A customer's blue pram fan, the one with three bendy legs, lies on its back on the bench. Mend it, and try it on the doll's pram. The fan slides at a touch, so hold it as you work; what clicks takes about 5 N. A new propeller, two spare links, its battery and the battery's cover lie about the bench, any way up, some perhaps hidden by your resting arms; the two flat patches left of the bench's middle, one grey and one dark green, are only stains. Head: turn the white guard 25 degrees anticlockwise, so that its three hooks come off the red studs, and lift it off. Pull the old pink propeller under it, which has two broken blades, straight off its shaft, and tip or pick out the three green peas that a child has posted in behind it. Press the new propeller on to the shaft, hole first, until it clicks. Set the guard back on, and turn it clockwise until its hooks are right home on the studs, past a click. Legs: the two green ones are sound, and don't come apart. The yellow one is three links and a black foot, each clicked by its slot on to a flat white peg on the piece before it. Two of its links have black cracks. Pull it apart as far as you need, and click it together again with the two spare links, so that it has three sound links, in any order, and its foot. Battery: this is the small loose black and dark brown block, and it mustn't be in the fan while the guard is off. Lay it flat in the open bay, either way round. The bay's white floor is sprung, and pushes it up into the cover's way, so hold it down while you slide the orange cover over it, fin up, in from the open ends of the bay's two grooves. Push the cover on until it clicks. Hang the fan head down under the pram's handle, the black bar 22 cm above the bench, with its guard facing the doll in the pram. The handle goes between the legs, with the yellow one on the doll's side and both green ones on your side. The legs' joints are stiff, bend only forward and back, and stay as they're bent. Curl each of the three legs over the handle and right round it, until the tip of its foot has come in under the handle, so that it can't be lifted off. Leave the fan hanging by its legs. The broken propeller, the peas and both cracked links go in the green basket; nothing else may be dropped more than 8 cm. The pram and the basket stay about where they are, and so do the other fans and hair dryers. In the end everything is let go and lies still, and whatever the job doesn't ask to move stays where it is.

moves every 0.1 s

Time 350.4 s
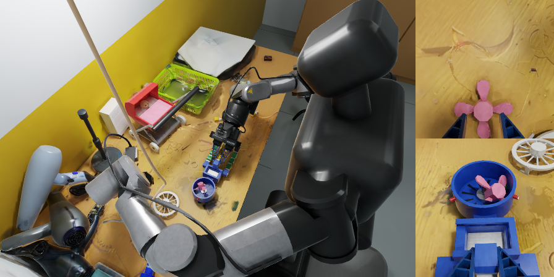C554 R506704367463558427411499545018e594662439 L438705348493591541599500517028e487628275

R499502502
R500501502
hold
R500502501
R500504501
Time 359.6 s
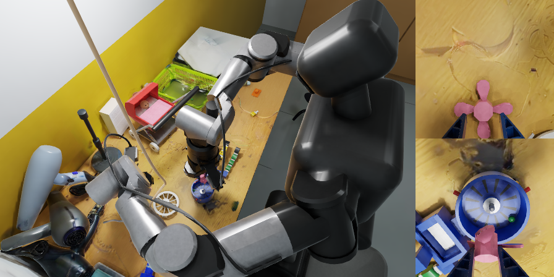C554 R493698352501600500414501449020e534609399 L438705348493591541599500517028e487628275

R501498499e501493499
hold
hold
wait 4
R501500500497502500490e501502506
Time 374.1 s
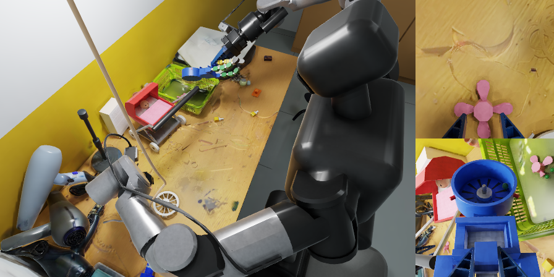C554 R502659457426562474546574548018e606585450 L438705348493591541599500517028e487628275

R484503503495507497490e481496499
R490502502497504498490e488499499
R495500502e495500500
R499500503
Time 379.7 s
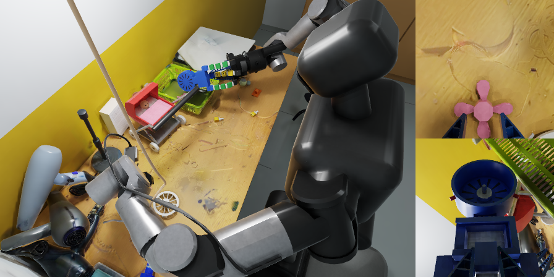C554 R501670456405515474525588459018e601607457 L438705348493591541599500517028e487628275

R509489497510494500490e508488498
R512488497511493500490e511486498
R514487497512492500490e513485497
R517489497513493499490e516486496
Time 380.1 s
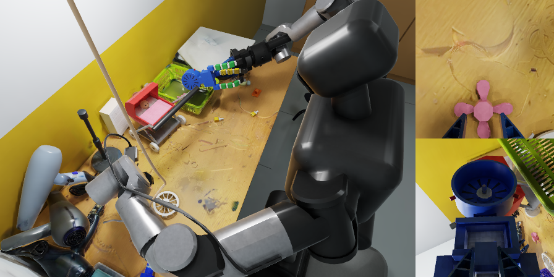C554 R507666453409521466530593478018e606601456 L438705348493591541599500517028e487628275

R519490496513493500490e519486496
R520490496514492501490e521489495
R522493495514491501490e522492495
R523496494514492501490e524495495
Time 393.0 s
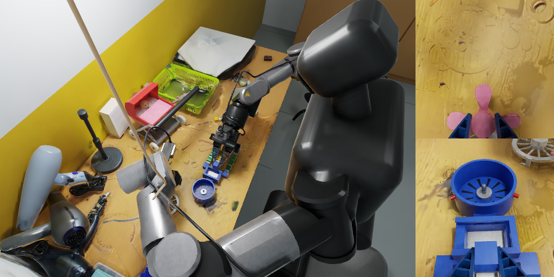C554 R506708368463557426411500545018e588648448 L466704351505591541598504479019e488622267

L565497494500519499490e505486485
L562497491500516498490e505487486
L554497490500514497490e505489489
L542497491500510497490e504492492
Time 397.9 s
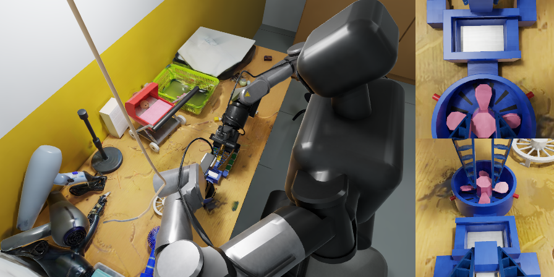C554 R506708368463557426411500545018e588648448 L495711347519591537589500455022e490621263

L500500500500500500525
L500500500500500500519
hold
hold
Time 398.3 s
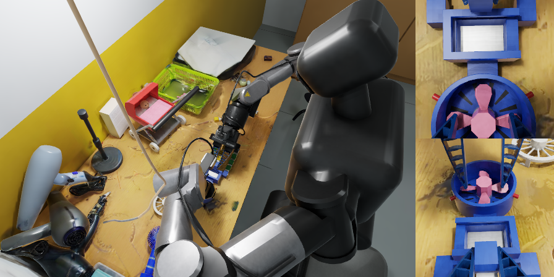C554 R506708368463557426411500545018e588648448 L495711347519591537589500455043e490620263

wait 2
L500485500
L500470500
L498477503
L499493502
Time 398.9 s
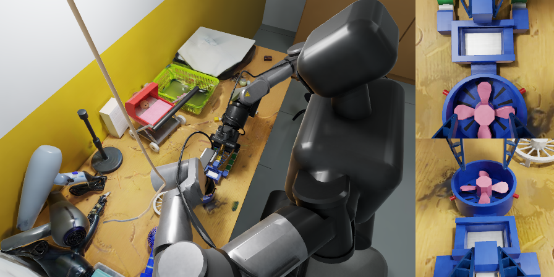C554 R506708368463557426411500545018e588648448 L494704347519591537589500455043e491617262

hold
hold
L495499500e500501500
L480500497500499501500e500503499
L461501493499497502500e500506499
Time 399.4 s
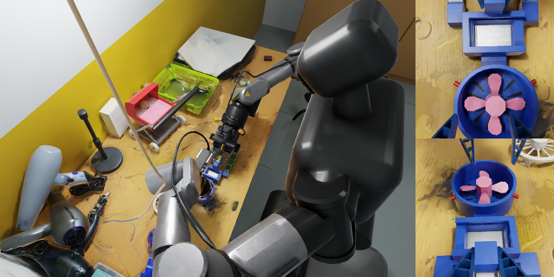C554 R506708368463557426411500545018e588648448 L489704345518591536589500455043e491618261

L450501488499496502500e501509499
L447499484500496501500e501511499
L451499480500496499500e501511499
L458498479501496498500e501510499
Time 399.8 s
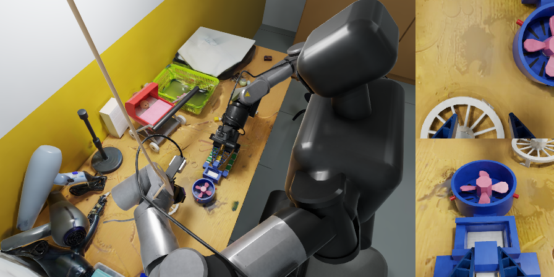C554 R506708368463557426411500545018e588648448 L468703338516592536591501459043e491621261

L469498482502496498500e502508498
L482499489502497499500e501506498
L494500496e501503499
L499500500
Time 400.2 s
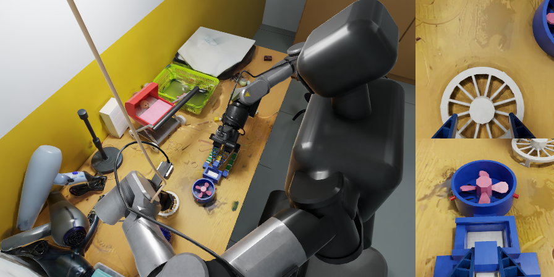C554 R506708368463557426411500545018e588648448 L461703334516591538593500462043e492624260

hold
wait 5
L500503501
L500506501
L500508500
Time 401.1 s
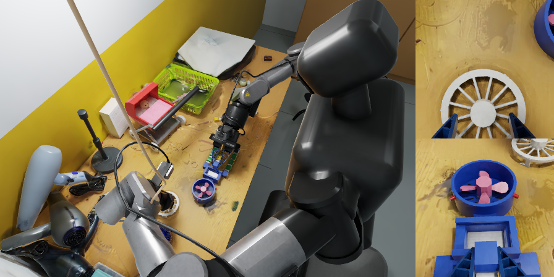C554 R506708368463557426411500545018e588648448 L461704334516591539592500462043e491624261

L500508499
L500508500
L500507500
L500506499
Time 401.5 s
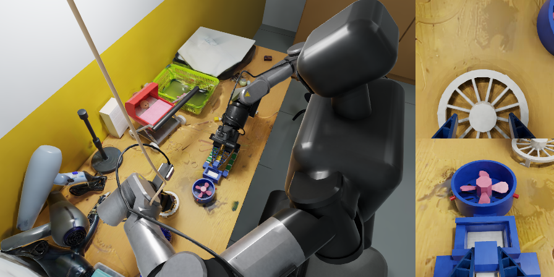C554 R506708368463557426411500545018e588648448 L462707334516591539592500462043e491626261

L500506499
L500506500
L500505500
L500505499
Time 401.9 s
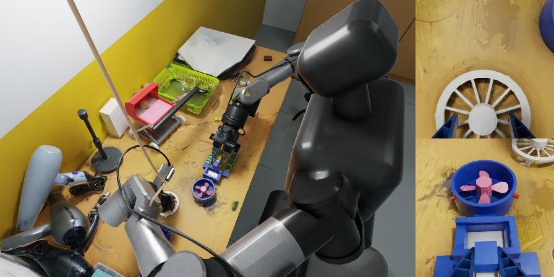C554 R506708368463557426411500545018e588648448 L462709335516591539592500462043e491627262

L500505499
L500505499
L499505500
L499505500
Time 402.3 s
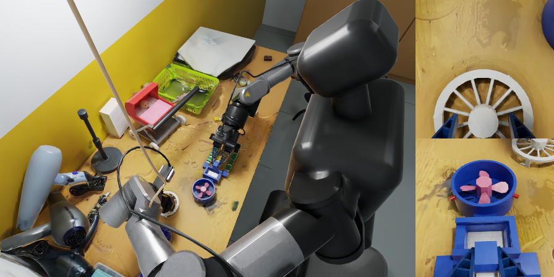C554 R506708368463557426411500545018e588648448 L461710335516591539592500462043e491627262

L500505500
L500505499
L500505499
L500504499500499500460
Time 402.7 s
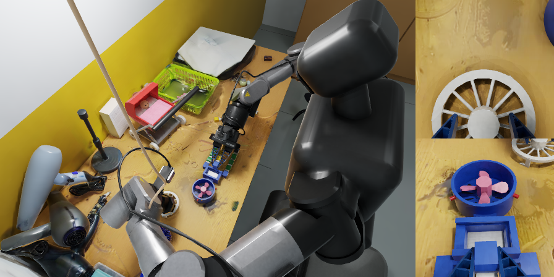C554 R506708368463557426411500545018e588648448 L461712335516591539593500462035e491628262

L500502499500499500460
L500501499499500500472
L500501499499500500474
L500501499500500500474
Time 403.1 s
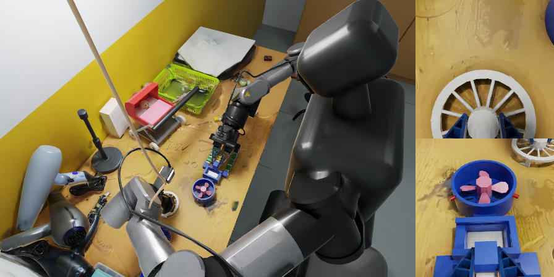C554 R506708368463557426411500545018e588648448 L461712335516591539593500462026e491628262

L500501499500500500474
hold
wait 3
L500479499
L500458499
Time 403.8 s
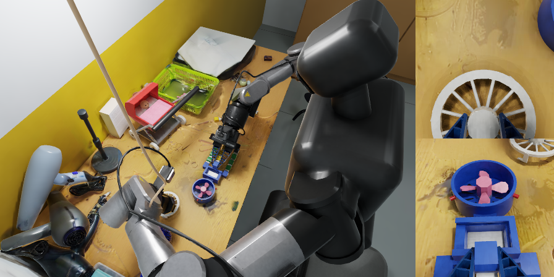C554 R506708368463557426411500545018e588648448 L462707334516591538593499463026e491626262

L497467503
L498489503
L501498501
L501498501
L501498502
L500499501
L500499501
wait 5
L503500502e500500499
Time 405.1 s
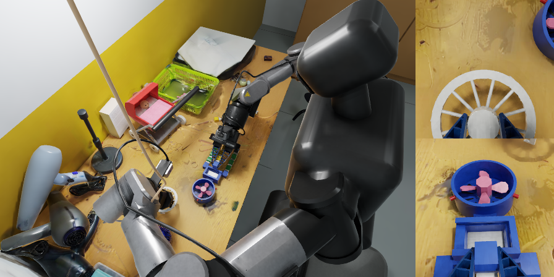C554 R506708368463557426411500545018e588648448 L462701335516591539593500462026e492623260

L512501506500499500490e502502497
L522503510500498501490e504505493
L530502515501499502490e506507491
L536500518502499502490e507508490
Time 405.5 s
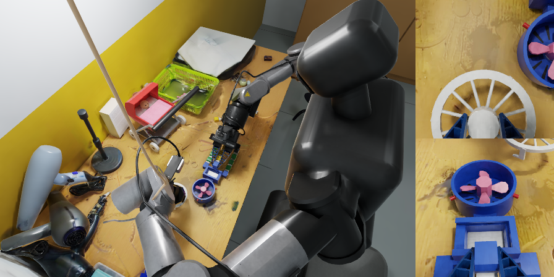C554 R506708368463557426411500545018e588648448 L471702340513591540594502465026e493625258

L540496520504499502490e507507489
L540492520506499503490e508506489
L537489518506499502490e508506490
L531490514505499501490e506505492
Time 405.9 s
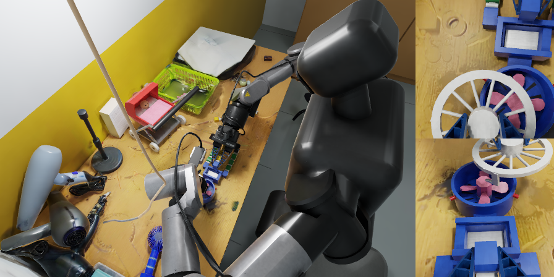C554 R506708368463557426411500545018e588648448 L487699348509588546594507468026e496627254

L519493509504499501490e504503495
L508497503e502501497
hold
hold
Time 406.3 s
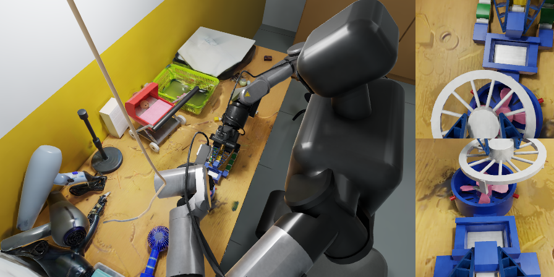C554 R506708368463557426411500545018e588648448 L490698349508587549594508468026e497628253

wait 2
L503503497499500502490e502501497
L512509491498498506490e507502492
L521510488499497508490e510502487
L520505491500499506490e509502489
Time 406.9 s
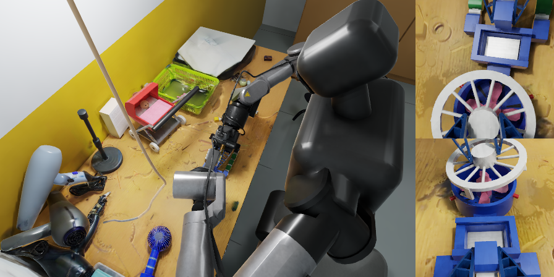C554 R506708368463557426411500545018e588648448 L495700346499588548594517472026e499629250

L511502496e504501495
L502501499
hold
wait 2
L500503500
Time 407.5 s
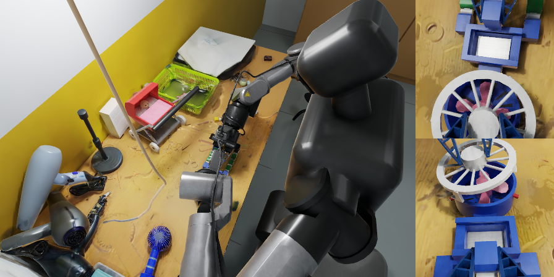C554 R506708368463557426411500545018e588648448 L497701345498588548594518471026e500629249

L500506500
L500507501
L501508501
L499505501
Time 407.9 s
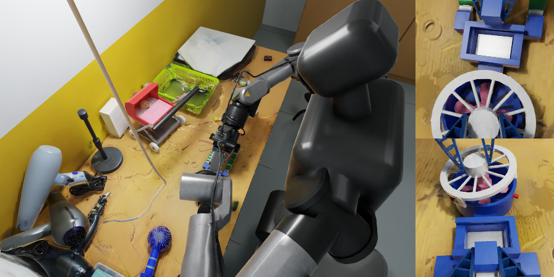C554 R506708368463557426411500545018e588648448 L496703346498588548594518471026e500631249

L498502502
L497500502
L497500502
L497501502499500498490
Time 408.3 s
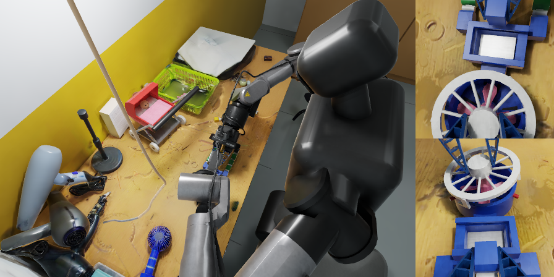C554 R506708368463557426411500545018e588648448 L495703346499588547594517471026e500631250

L497501502498500496490
L497501502498500495490
L496501502498500495490
L496502502498500496490
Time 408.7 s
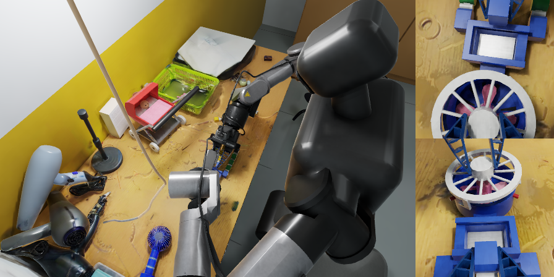C554 R506708368463557426411500545018e588648448 L495704347506589545595509471026e498632253

L496501502497500496490
L496501502497500496490
L495501503498500496490
L496502502
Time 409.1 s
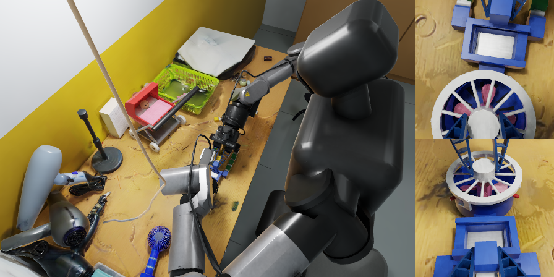C554 R506708368463557426411500545018e588648448 L494705347512590541596501470026e496633256

L497503501499499499490
L498502501
L499502501
L499503500
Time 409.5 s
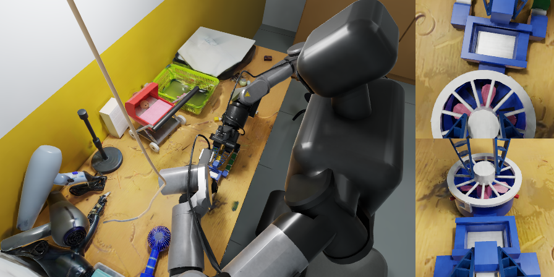C554 R506708368463557426411500545018e588648448 L494706347512591540596500471026e496634257

L500503500
L501503499
L501503499
L501503499
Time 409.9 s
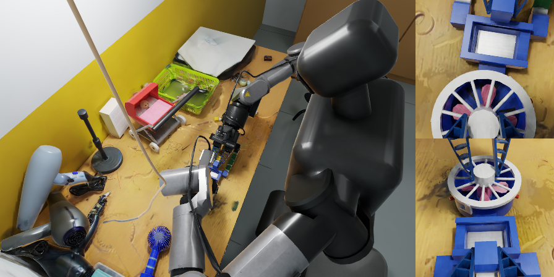C554 R506708368463557426411500545018e588648448 L494707347512591541596501471026e496634257

L501503499
L501503499
L501502499
L500500500
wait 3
L501501499500508500490
L502502498500516500490
L501502498499517499490
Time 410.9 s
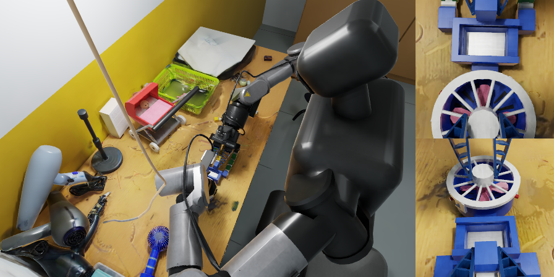C554 R506708368463557426411500545018e588648448 L495707347518590539590501457026e495634258

L500502499499517499490
L500502499500517500490
L500502499500517500490
L500502499499518500490
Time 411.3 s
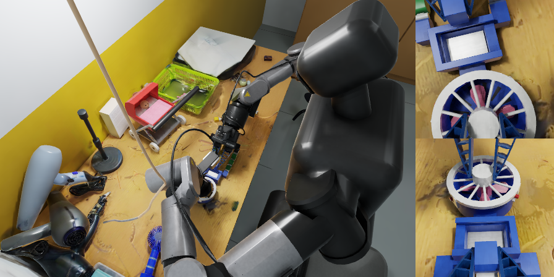C554 R506708368463557426411500545018e588648448 L495707347528590533575501434026e493635263

L499502499499518500490
L500501498499510500490e495494508
L500501499e497493501
L500501499
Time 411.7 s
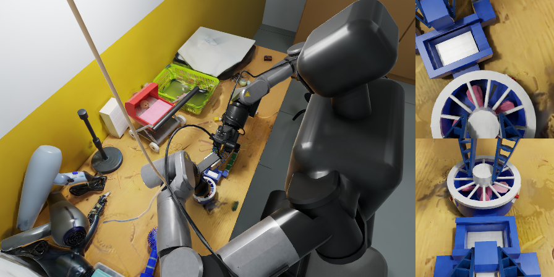C554 R506708368463557426411500545018e588648448 L495707347531591528567500426026e491634266

L500501499
L500501499
L500501499
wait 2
R500500500500500500535 L500501499500500500520
R500500500500500500535 L499501499500500500520
R498500500500500500527 L500501499500500500516
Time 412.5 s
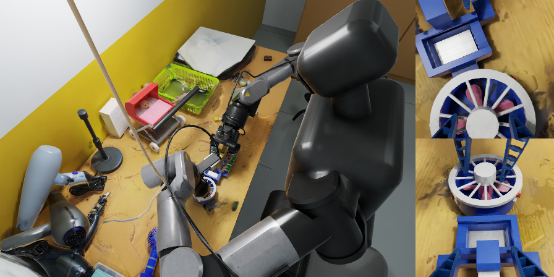C554 R506708368464557426410500545047e588648448 L495707346531591528567500426044e491634266

R498499501500500500508
R498499501
R497500502
R497500502
R500485506 L493482487
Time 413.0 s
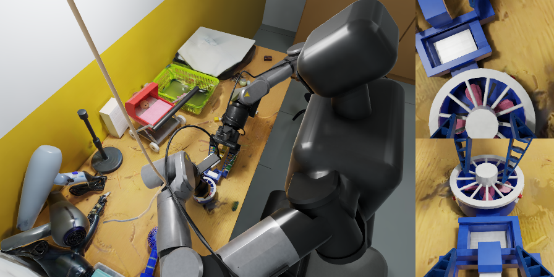C554 R506707368464557426410501544051e588647448 L495706345532591528567500425045e491633265

R502471509 L487464474
R502463510 L481457470
R502463509 L482457471
R500478506 L489474484e504473488
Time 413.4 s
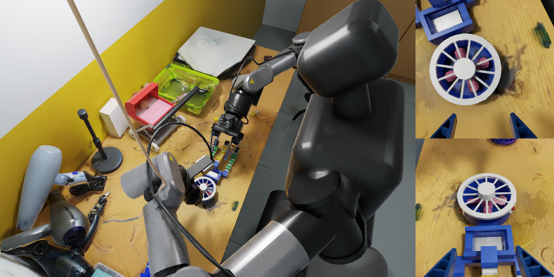C554 R508695371464557426411501545051e590640452 L489690334532591528567500426045e493623257

R499492502 L495492497e501485497
hold
hold
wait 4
R498500505501502500500e502499501
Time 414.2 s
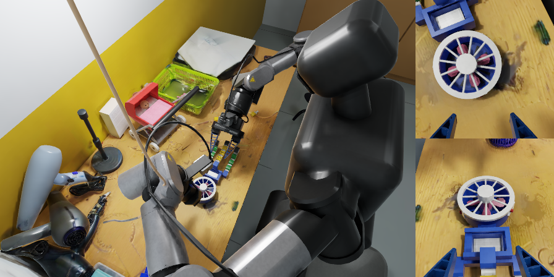C554 R508694372463557427411500545051e591639453 L488689333531591528567500426045e493620256

R496504520502506497500e508499502
R495510541504511494500e516500502
R495516565507518491500e523499503
R498520584509524488500e528497504
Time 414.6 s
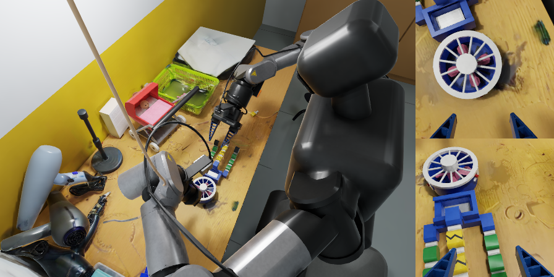C554 R506698391456566439421505562051e598638454 L488689333531591528567500426045e493620256

R506521600511528486500e531494503
R516519613512531485500e533491503
R528514621513534485500e534488502
R539507623514537485500e533486500
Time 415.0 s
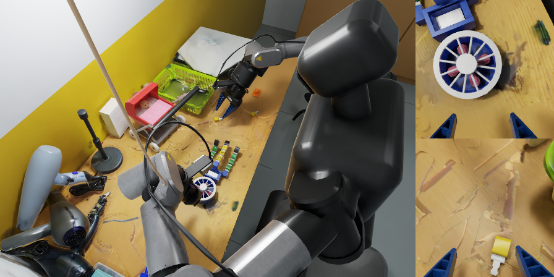C554 R514704438453585475460504591051e611634455 L488689333531591528567500426045e493620256

R548500619514537486500e529484500
R553492609514535488500e525483499
R554486595513532490500e521484499
R549483575511526492500e516486499
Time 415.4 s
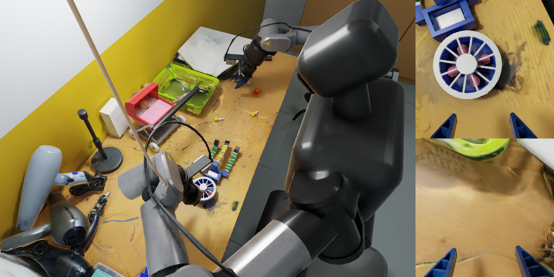C554 R534700480464592514507488599051e620628454 L488689333531591528567500426045e493620256

R539485555508520494500e511489499
R524490532505512497500e506493499
R511497514502505499500e503497500
R504501504
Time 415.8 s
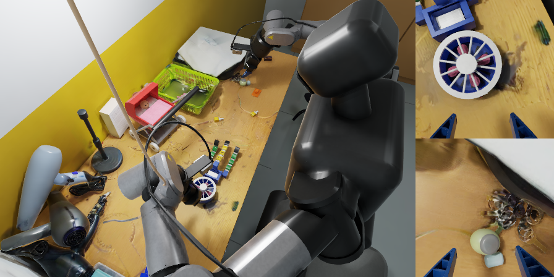C554 R542696491470592524520481596051e623625454 L488689333531591528567500426045e493620256

R502501502
R502501502
R502501502
R502501502
R502501502
R502501501
hold
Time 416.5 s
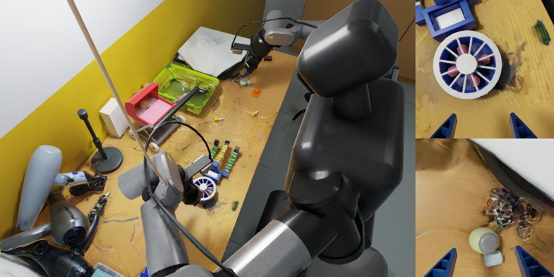C554 R543696491471593524520481596051e623625454 L488689333531591528567500426045e493620256

hold
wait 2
R500499507500503501500e499502500
R500497523502511504500e498507499
R503494543504522508500e498514498
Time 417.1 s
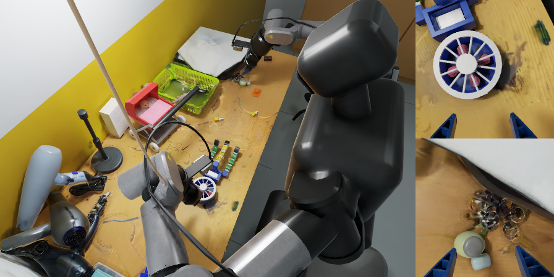C554 R544695499471591530533480592051e623627454 L488689333531591528567500426045e493620256

R510494558505530511500e498519497
R521497567505536514500e497523496
R534502568504540515500e497525494
R549510564503542514500e496526493
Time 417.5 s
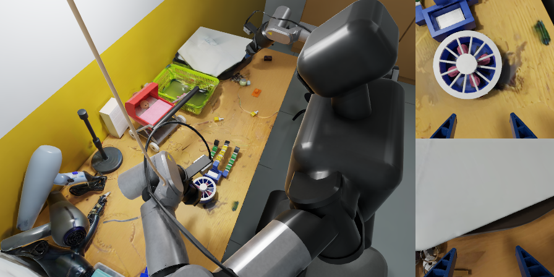C554 R555694527477582552580486558051e622636452 L488689333531591528567500426045e493620256

R557518554502541513500e495525493
R558523540501538511500e494523492
R555525526500533508500e494520493
R543522515500524506500e496515494
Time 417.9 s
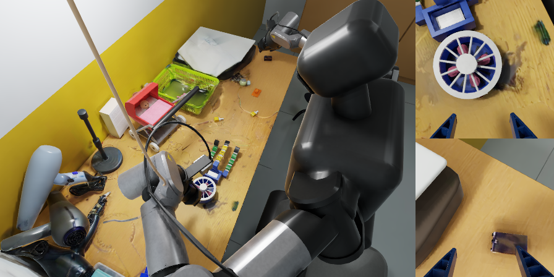C554 R578703543496578562600498509051e620644449 L488689333531591528567500426045e493620256

R526515507499514504500e497509496
R509507501499505501500e498504499
R500502500
R499501499
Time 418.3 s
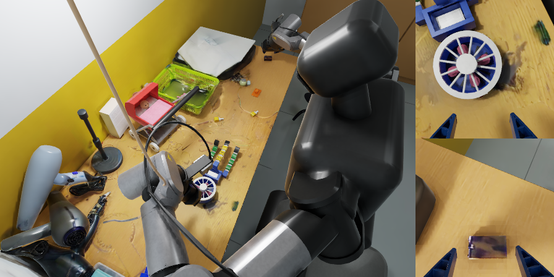C554 R583705544499579562600500501051e620646448 L488689333531591528567500426045e493620256

hold
hold
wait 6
R499504501
R500507502500501500500
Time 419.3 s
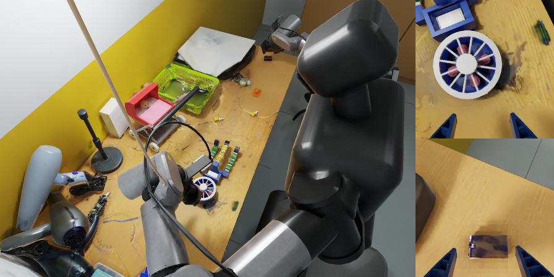C554 R583706544499579562600500501051e619647448 L488689333531591528567500426045e493620256

R501509502
R501508502
R501507502500502500500
R501507502e493507498
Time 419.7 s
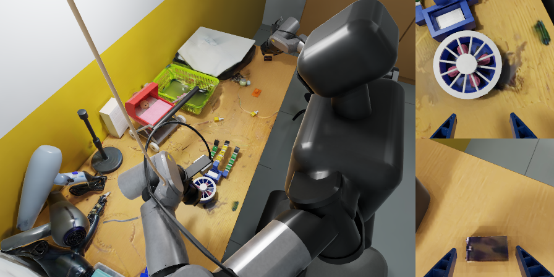C554 R583709545501578562600499500051e617648448 L488689333531591528567500426045e493620256

R500506502e493508497
R501506501
R501505501
R501505502
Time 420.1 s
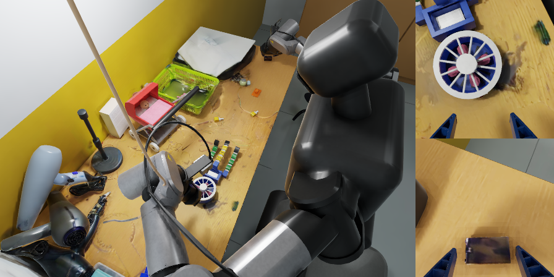C554 R583711546501578562600500499051e616650447 L488689333531591528567500426045e493620256

R501505502500501500500
R501506501
R501506501500502500500
R502506501
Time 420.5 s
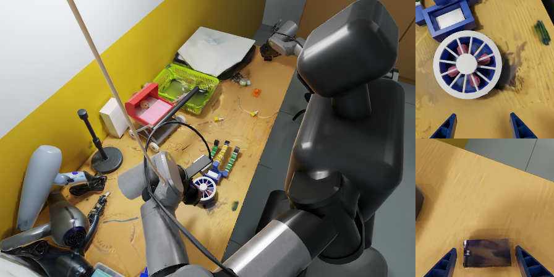C554 R583713546502578562600500498051e614650447 L488689333531591528567500426045e493620256

R501506501
R501506501
R501504501
R501503501499501500460
